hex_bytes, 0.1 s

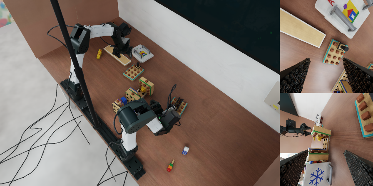R 94 983 611, -19 33 92, 43 87 -23, 90. L -101 958 1011, 26 97 5, 93 -23 -29, 83. Camera 1070, 0 81 59, 100 0 0

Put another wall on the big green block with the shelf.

8008008008008008000128517B38128387FF729163
